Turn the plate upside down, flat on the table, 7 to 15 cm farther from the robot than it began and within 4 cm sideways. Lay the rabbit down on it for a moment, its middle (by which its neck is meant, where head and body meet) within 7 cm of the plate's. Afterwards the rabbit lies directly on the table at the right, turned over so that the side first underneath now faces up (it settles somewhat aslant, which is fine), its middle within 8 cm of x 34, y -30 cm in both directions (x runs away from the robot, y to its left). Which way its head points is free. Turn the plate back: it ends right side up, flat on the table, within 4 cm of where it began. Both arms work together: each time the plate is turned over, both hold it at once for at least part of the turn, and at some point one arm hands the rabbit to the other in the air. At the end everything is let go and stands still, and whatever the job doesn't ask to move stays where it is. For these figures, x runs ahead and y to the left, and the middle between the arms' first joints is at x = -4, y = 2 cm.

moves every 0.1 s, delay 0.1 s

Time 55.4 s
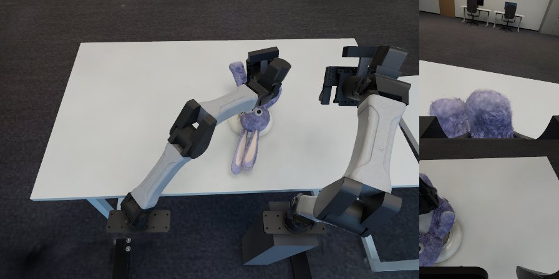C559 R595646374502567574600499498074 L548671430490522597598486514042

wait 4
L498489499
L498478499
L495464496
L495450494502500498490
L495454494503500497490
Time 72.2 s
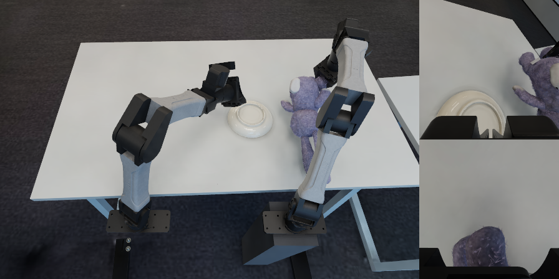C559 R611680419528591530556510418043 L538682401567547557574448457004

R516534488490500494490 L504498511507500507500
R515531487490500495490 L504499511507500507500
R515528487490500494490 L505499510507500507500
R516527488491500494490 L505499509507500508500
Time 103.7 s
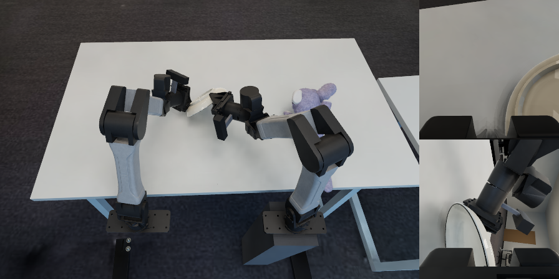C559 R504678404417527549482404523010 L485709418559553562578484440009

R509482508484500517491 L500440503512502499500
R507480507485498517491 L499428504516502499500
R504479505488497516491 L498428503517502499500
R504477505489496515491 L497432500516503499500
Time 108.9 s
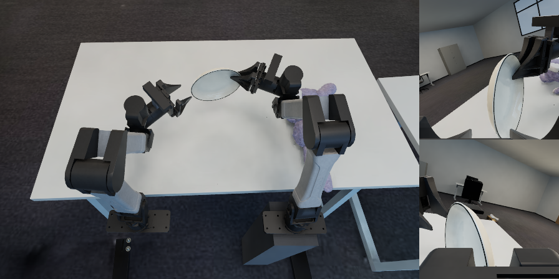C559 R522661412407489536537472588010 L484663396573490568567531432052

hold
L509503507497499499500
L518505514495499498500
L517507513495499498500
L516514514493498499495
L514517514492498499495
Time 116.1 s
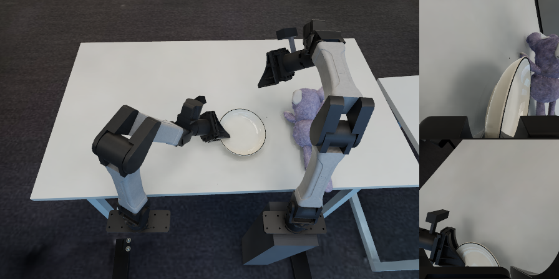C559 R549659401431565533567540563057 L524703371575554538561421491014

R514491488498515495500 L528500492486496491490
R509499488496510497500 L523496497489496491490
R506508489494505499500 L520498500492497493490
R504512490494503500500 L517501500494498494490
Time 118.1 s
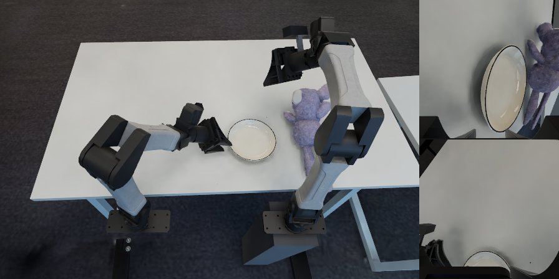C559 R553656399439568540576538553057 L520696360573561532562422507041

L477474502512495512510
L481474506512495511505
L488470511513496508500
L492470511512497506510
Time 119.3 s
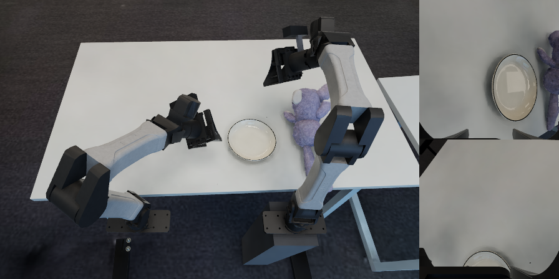C559 R553656399439568540576537553057 L507685358551573545582443499061

L502484504505499498500
L502485503504499498500
L502486502504499498500
L502486502504499497500
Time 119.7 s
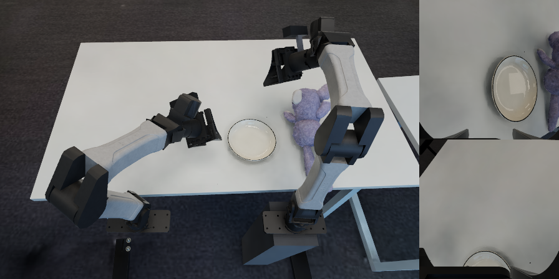C559 R553656399439568540576537553057 L507684359550573546583444499061

L503487502503499497500
L502491502
L502496501
hold
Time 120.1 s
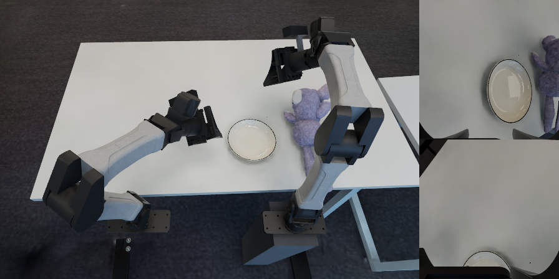C559 R553656399439568540576537553057 L508681360551571549582443497061

hold
hold
hold
hold
hold
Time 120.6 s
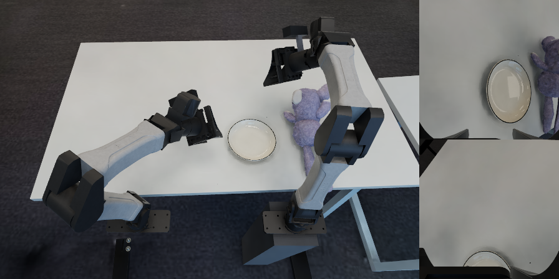C559 R553656399439568540576537553057 L508680360551570549582442498061

hold
hold
hold
hold
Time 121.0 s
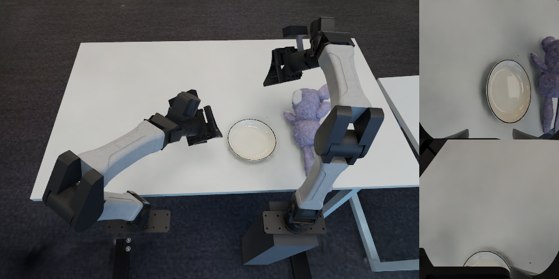C559 R553656399439568540576537553057 L508680360551570549581442498061

hold
hold
hold
hold
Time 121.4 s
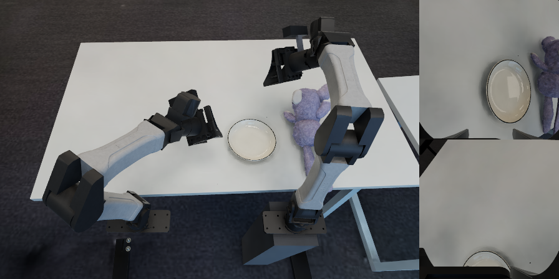C559 R553656399439568540576537553057 L508680360551570549581442498061

done
